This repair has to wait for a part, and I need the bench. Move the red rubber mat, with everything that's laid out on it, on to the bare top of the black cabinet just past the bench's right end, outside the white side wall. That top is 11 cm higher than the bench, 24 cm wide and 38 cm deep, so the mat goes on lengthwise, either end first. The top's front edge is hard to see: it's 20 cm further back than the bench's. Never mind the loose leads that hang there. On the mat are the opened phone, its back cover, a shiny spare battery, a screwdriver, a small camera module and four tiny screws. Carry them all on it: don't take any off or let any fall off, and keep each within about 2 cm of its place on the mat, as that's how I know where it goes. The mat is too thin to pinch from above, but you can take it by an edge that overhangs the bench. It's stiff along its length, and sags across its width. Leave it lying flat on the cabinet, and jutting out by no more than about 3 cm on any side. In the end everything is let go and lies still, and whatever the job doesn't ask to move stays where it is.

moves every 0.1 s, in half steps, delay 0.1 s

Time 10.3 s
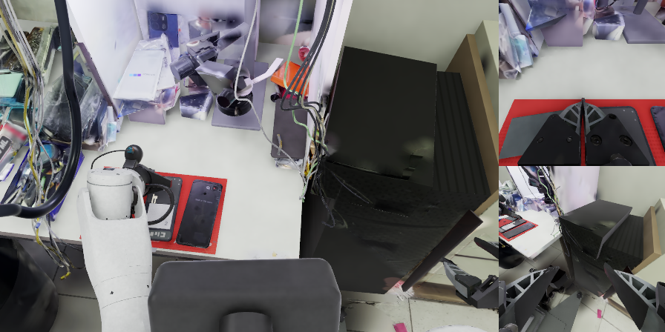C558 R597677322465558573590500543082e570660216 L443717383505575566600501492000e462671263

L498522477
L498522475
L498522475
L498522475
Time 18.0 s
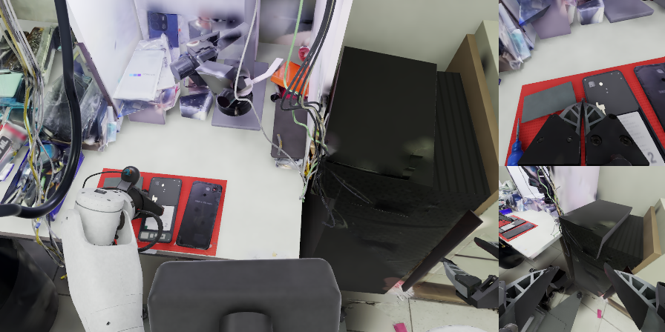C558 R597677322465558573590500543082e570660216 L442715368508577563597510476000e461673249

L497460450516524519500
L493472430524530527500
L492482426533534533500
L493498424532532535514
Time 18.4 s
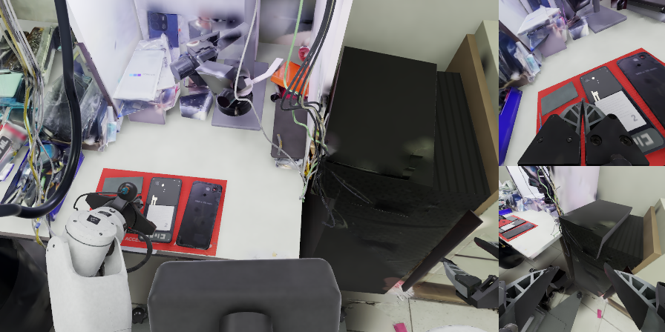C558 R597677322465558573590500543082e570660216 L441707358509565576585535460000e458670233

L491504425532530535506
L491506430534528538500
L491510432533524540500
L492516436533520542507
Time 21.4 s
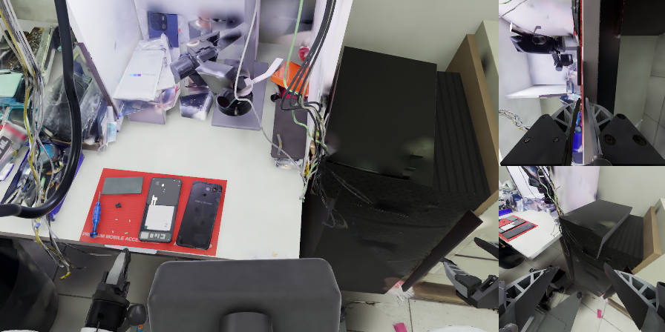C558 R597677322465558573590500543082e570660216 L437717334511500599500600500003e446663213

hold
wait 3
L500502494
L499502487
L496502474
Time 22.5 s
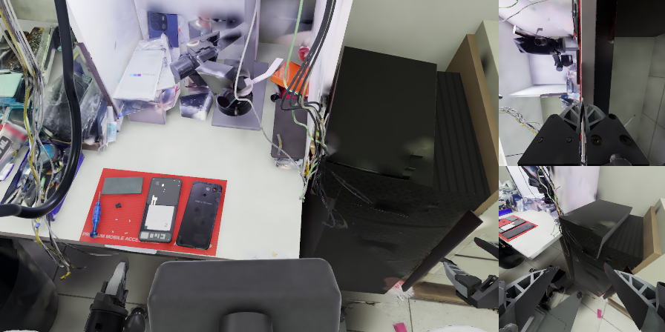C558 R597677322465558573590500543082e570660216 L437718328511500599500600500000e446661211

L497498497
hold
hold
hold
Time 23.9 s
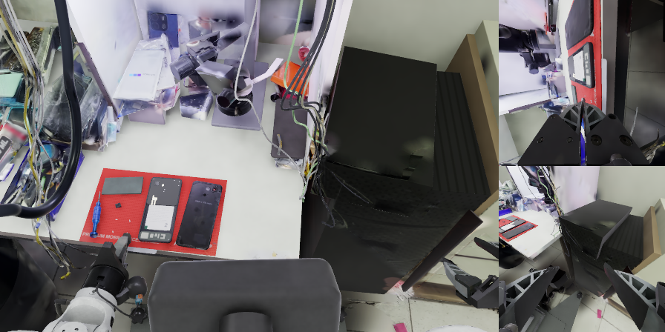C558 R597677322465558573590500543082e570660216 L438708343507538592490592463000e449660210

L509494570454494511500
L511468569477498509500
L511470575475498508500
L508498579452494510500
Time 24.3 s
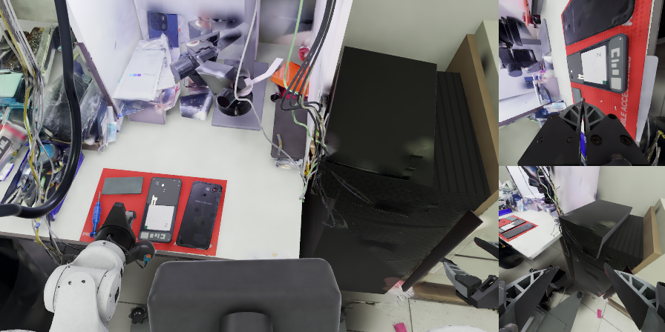C558 R597677322465558573590500543082e570660216 L439710352501565576486575435000e449668228

L513478609454494511500
L514480611452494510500
L515490609453492506500
L515494609453492504500
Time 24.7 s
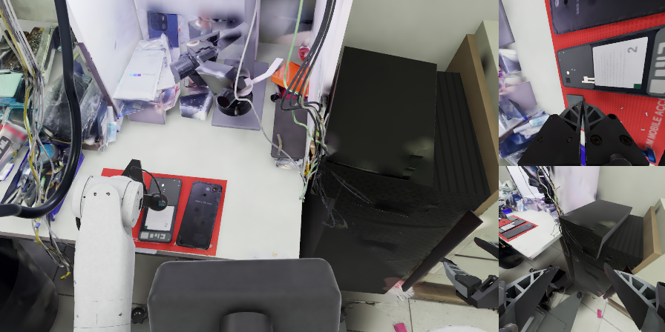C558 R597677322465558573590500543082e570660216 L441711370492589544486543411000e449671263

L512506590460494504500
L511506577468496504500
L507514545479498503500
L507508529490498499500
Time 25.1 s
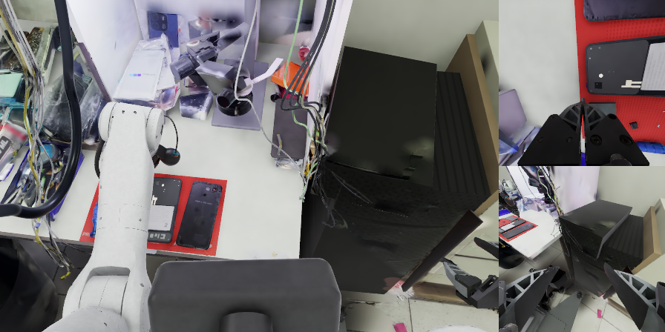C558 R597677322465558573590500543082e570660216 L443715383488597520488519403000e451662290

L501506511
L501500504
hold
hold
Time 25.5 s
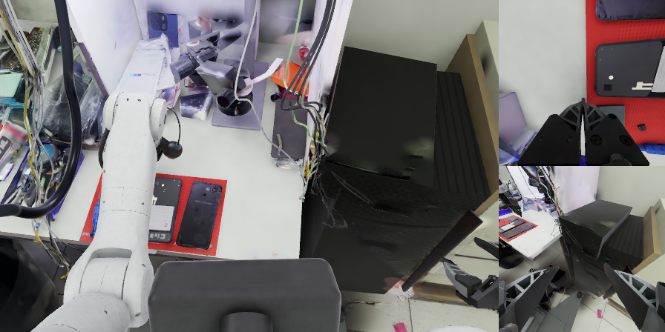C558 R597677322465558573590500543082e570660216 L443716385488598518489517402000e451659294

hold
L501500498
L500504494
L499506489
L500510485
L498510483
L498510483
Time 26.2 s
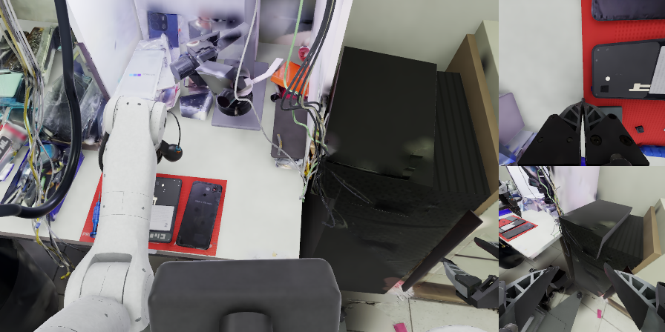C558 R597677322465558573590500543082e570660216 L443717383488598519489517402000e452660292

L498510483
L497510481e514510485
L498510483e516508488
L500510484
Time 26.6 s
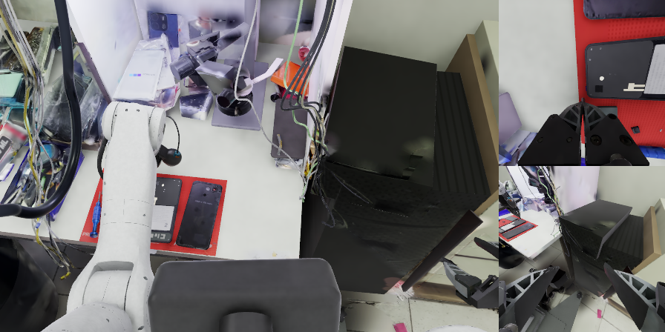C558 R597677322465558573590500543082e570660216 L442717381488597520489519402000e453662290

L501512482
L499512479
L501512482
L501514482
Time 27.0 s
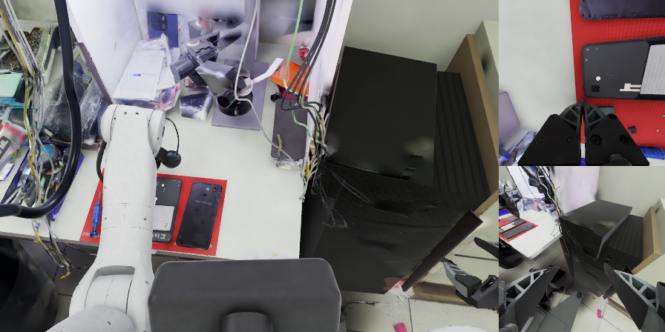C558 R597677322465558573590500543082e570660216 L442717380488597520489519402000e454662289

L499514481
L499514479e520506489
L500514477e521506489
L501514480
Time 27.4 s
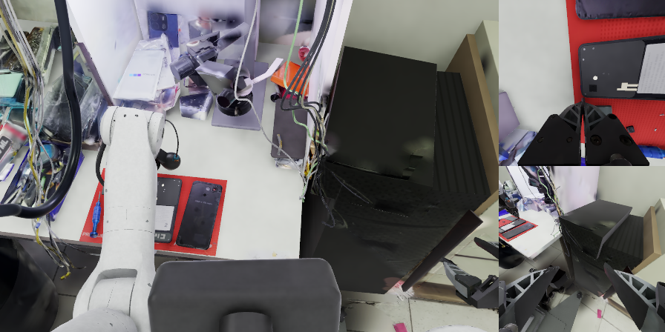C558 R597677322465558573590500543082e570660216 L442717379488597521489519403000e455663288

L501514482
L499514479
L500516477
L500516477
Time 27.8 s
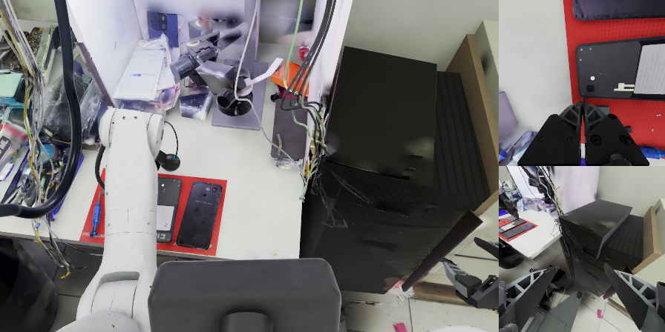C558 R597677322465558573590500543082e570660216 L442717378488597521489520403000e457663287

L500516477e521504489
L500516475e523504490
L500516477
L499516479
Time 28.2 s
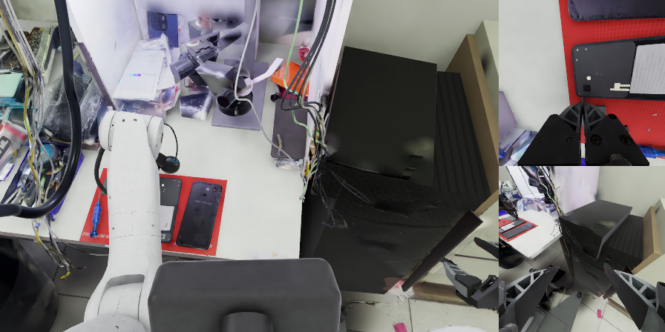C558 R597677322465558573590500543082e570660216 L442717377488597521489520403000e459664286

L501516482
L501516482
L500518484
L500500500500500500500
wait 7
L499498502
L501492504
L503490519
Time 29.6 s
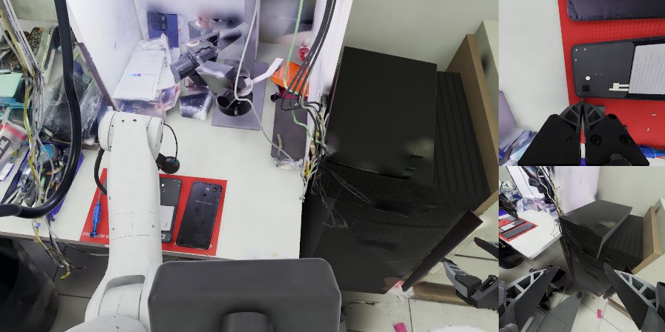C558 R597677322465558573590500543082e570660216 L442717377488597521489520403000e459663287

L504490534502502501500
L503494542
L502500540
L501506527e508482525
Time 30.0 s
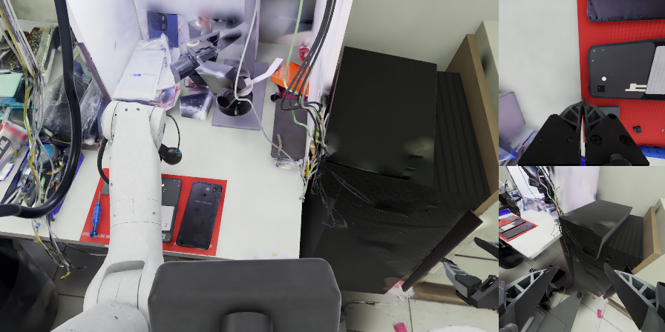C558 R597677322465558573590500543082e570660216 L443716384488597522488520403000e459660291

L498506516e511488515
L505512505
L502514501
L501510498
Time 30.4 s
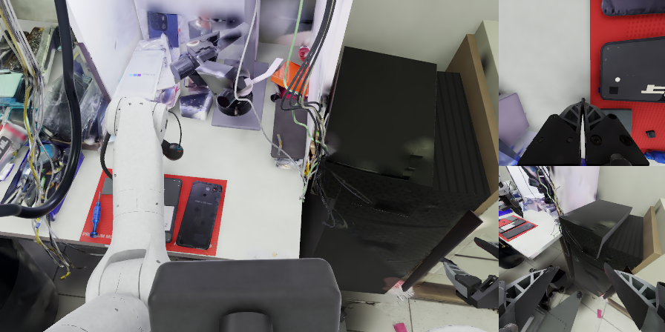C558 R597677322465558573590500543082e570660216 L443717387488597523488521403000e460658294

L501510496
L502510494
L500510494
L500510494
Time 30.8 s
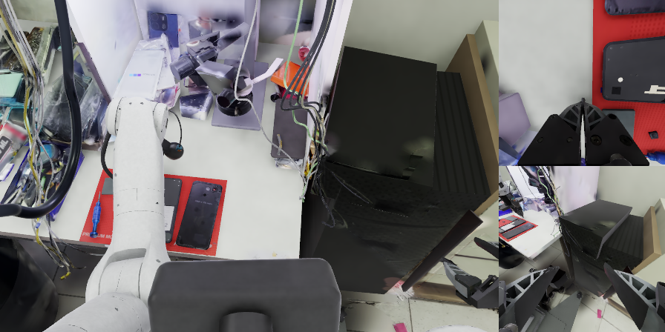C558 R597677322465558573590500543082e570660216 L443717387488597523488521403000e460658294

L500510492
L500510492
L500510492
L501510490
L500512485
L499516479
L500518477
L500518475
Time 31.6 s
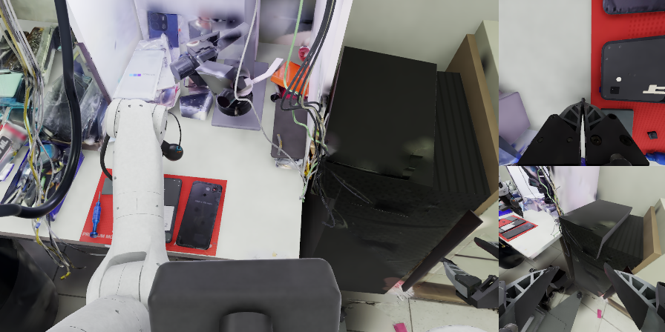C558 R597677322465558573590500543082e570660216 L442717386488596524488523403000e460659292

L499518473
L499518471
L500518469494500498500
L502518469494500498500
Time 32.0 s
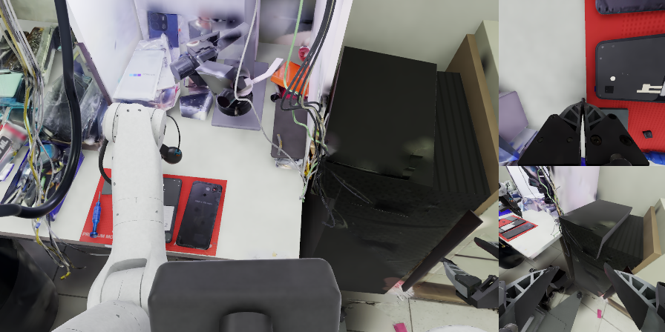C558 R597677322465558573590500543082e570660216 L442717384488596525488523403000e461661290

L502516469494500498500e516506486
L501518473494500500500e515504489
L500518475494500500500
L501518473494500498500
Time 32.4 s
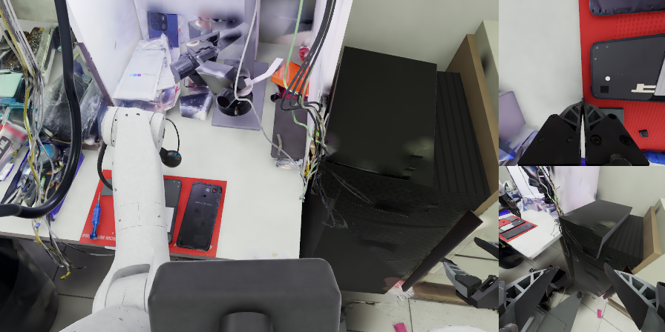C558 R597677322465558573590500543082e570660216 L442717382488596525488523403000e462661289

L501518473494500498500
L500520475494500500500
L500520475492500500500
L499520473492500500500
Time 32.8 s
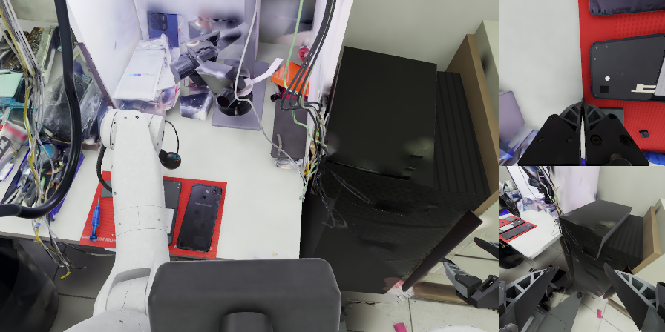C558 R597677322465558573590500543082e570660216 L442717382488596525488524404000e463662288

L499520471492500500500
L499522471494500500500
L500522469494500500500
L500522469492500500500
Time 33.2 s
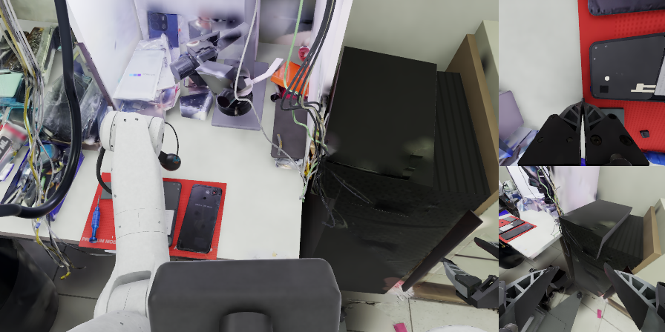C558 R597677322465558573590500543082e570660216 L442717380488596526488524404000e463663286

L500522469492500500500
L500522469492500500500
L500522469492500500500
L500524469492500500500e511502490
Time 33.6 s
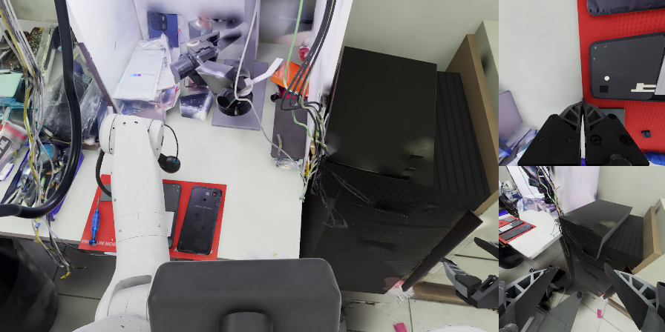C558 R597677322465558573590500543082e570660216 L442717379488596526488525404000e464663285

L499524471490500499500e510502492
L499524473490500497500
L499524473492500500500
L499522473492500500500
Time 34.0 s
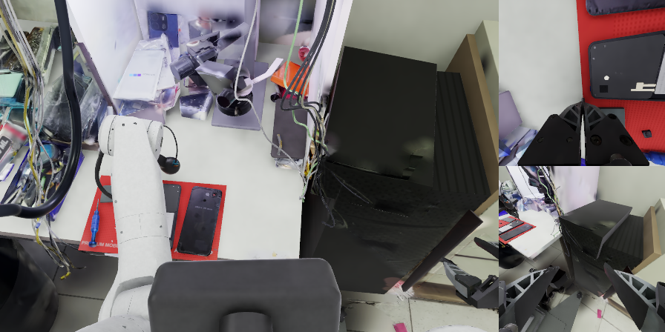C558 R597677322465558573590500543082e570660216 L442717379488596526488525404000e465663285

L499522473492500500500
L500500500500500500500
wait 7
L501496498504502499500
L501492498511504499500
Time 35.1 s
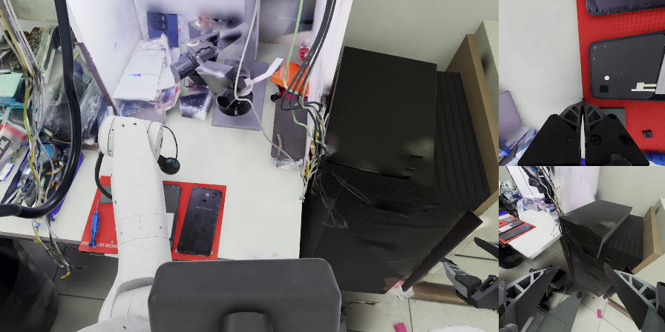C558 R597677322465558573590500543082e570660216 L442717378489596527488526404000e465664282

L498480491523512500500
L499472487532518502500
L496472468538522504500
L494474453542526505500
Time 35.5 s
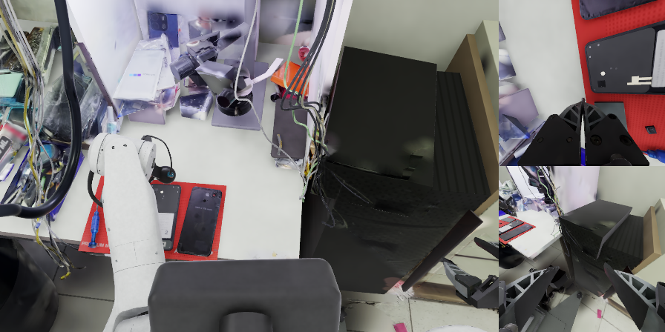C558 R597677322465558573590500543082e570660216 L442711377493587549476546415000e464669268

L487478431546516499500e465528340
L487482416547506494500e465508326
L483492407543496486500
L486500403538490475500
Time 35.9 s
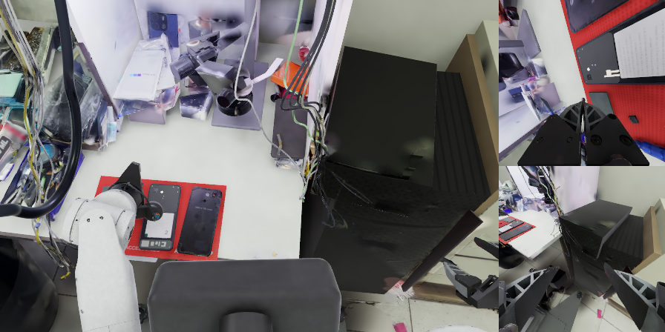C558 R597677322465558573590500543082e570660216 L440705364501563577475575439000e461671239

L485502399538492473514
L485504393540494475507
L483516384539498483509e483438382
L485526382540500488505e471442404
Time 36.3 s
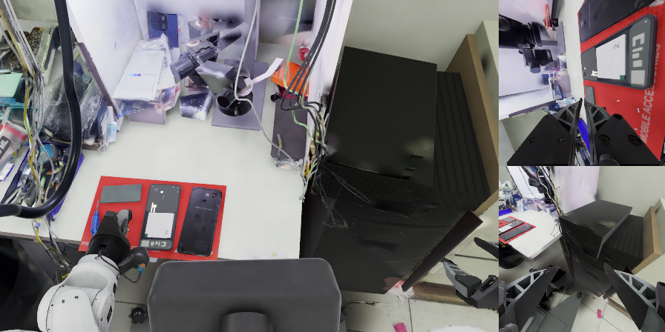C558 R597677322465558573590500543082e570660216 L437703346506533594492594467008e461662214

L488540387537502491514
L490548396536502491511
L494556428527500493509
L498560458520500495500
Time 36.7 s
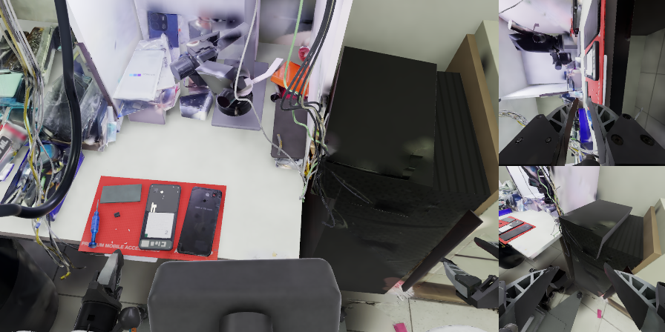C558 R597677322465558573590500543082e570660216 L435712325508507599498600493024e456657205

L506538491513502497500
L505526505506502500500
L504504509
L502498507
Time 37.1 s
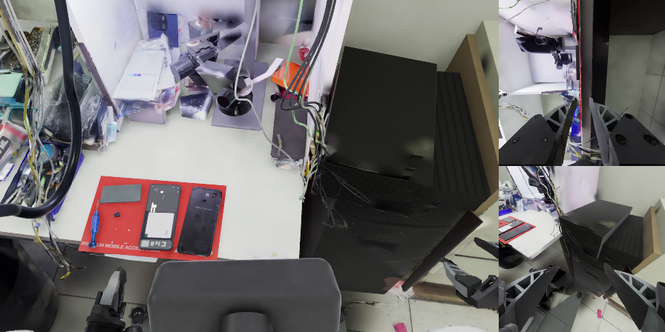C558 R597677322465558573590500543082e570660216 L436718323508501600500600499026e453660208

L501494504
L501494504
L501494504
L501496502
L501496502
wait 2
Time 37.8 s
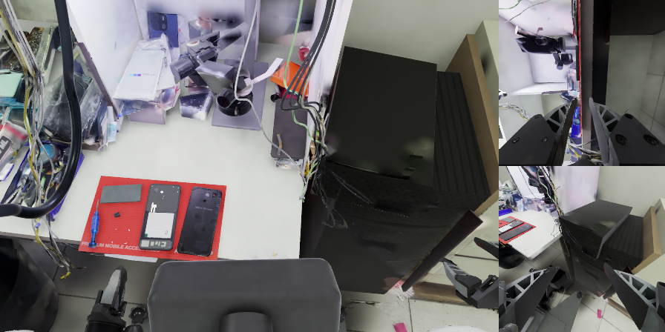C558 R597677322465558573590500543082e570660216 L436718324509500600500600500026e453660209

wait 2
L501500513
L502500525
L504500538501500498492
L505502545501498498492
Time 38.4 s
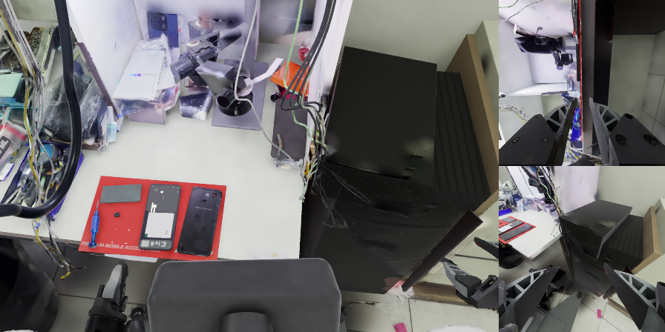C558 R597677322465558573590500543082e570660216 L436718328509500600500600500023e453662211

L503500536500498500494
L500500523
L500500508500500500482
L499502502500500500483
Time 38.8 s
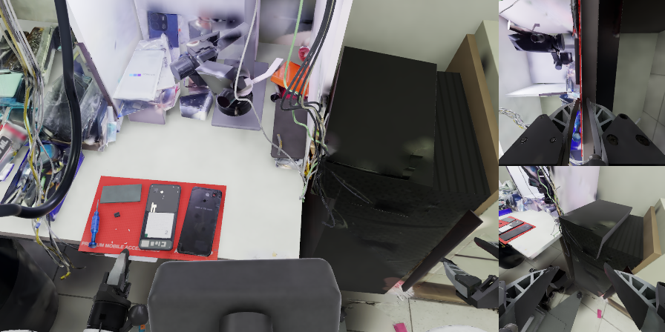C558 R597677322465558573590500543082e570660216 L437717334508500600500600500005e453664214

L501504498498500499495
hold
hold
hold
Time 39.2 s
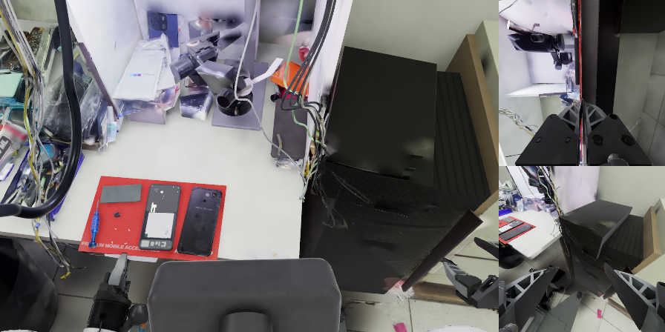C558 R597677322465558573590500543082e570660216 L437718334508500600500600500002e453663214

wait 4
R491506502500500506500 L500494500501500496499
R484512506501500513500 L502486499500500494499
R463528513497500528492e508492492 L517474496500502492499
R448540517496498540492e512490493 L531462494501506488499
R438556515490496547488 L551468488503510490499
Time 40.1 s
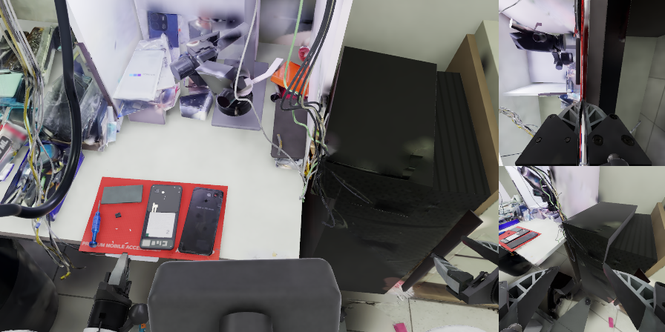C558 R590682324455551573589517543075e570660217 L440714333510501599506600498002e455662212

R431558519488496555492 L566474486503510497499
R427554525483492556489e526506527 L574484486501512498499
R429554525480490555492e538502529 L572488486502512499499
R433558520476488552489 L570492485502512499499
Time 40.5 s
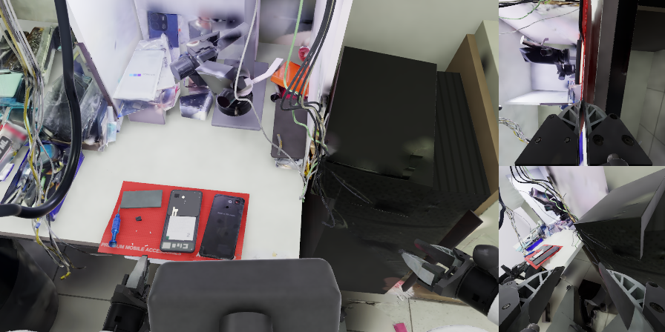C558 R576693329434537565572554543061e574662222 L453712330518501598507600497002e458659208

R433556520474486551493 L572492486502510499499
R436552523471484548490e545504559 L571490488502510499499
R438550523469484546493e549500566 L572490486502512499499e497492489
R437556519464480542490 L572492486502512499499e494494492
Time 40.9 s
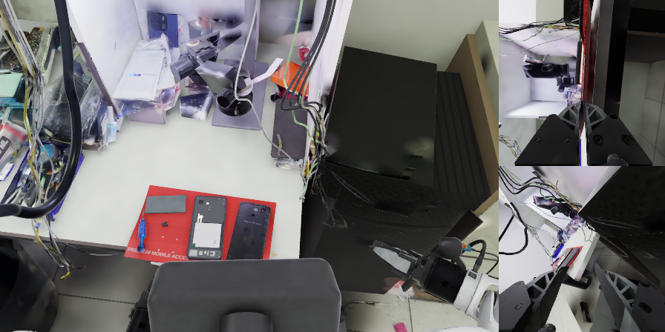C558 R563703333417521551543583535048e581664234 L467712327525502597507600496002e460657206

R437550519464480542493 L572494486502512499499
R443544522463480538490 L569500487504512501499
R443546520462478534493e536486617 L568508487504512501499
R454538519468480527493e548466618 L550518490505508505499
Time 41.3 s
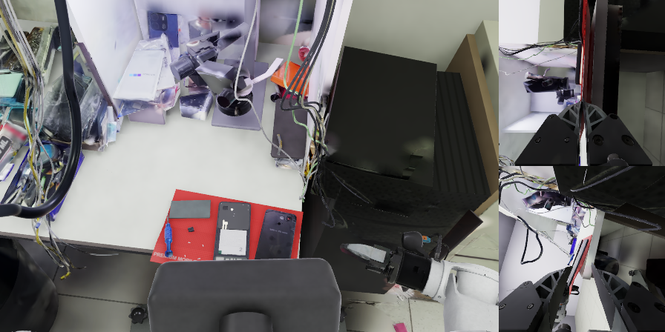C558 R549711337406504535510598515036e586663253 L481714323534502594505600496002e460657205

R465542507471480517500 L534522496506504508499
R477534502479484509500 L518516501505502505499
R486528498485488502500e515466578 L509508504505502505499
R497520495492492500500 L505502503
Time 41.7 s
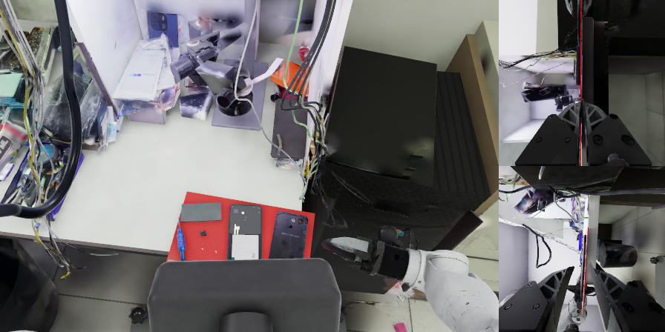C558 R544716340404498527499600502032e592657271 L485718322535501594500600499002e460658207

R500512492497492497500 L503502503
R501504496
Re498506491
Re497508489
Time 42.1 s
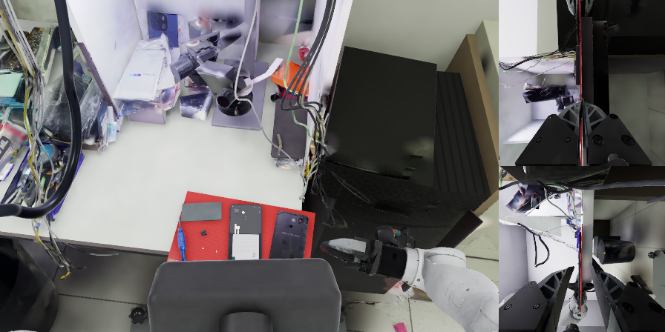C558 R543717338403501524501600500032e593655276 L485718322535500594500600500002e460659208

Re497508489
Re497508489
Re497508489
Re497508489
Re495508488
R488500505500500500492
R479500509500500500492
R464498511500500500487
R456498511499500502490
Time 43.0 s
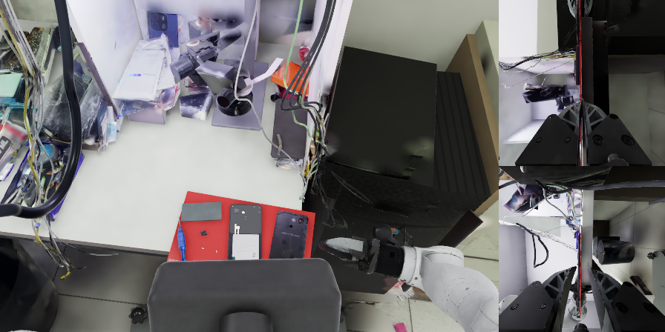C558 R540718340403502525502600500020e593655276 L485718322535500594500600500002e460659208

R466496505499498502492
R477498502
R489500501499500502486
R494500498499500502487
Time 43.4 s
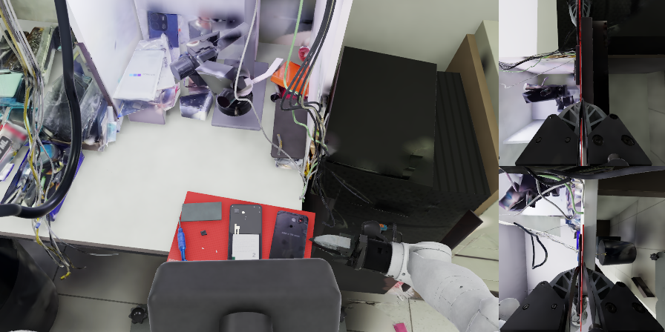C558 R536717341403501524501600500002e593655276 L485718322535500594500600500002e460659208

R496500499
R496498499
R496498499
R496498499
R496498499
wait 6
R496488499 L504488501
R496476499 L504476501
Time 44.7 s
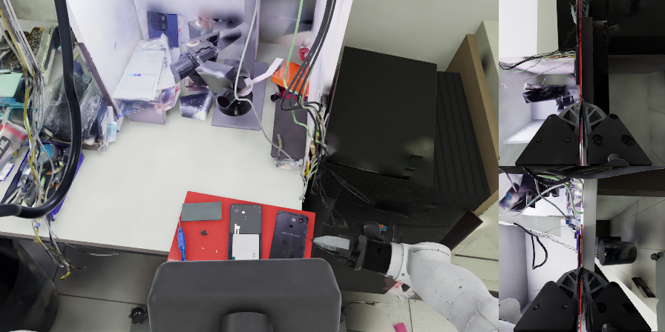C558 R536717341403501524501600500002e594654275 L485717322535501594499600499002e460658207

R496462499 L504462501
R498454499 L504452501
R498470499 L504466501
R496488499 L504486499
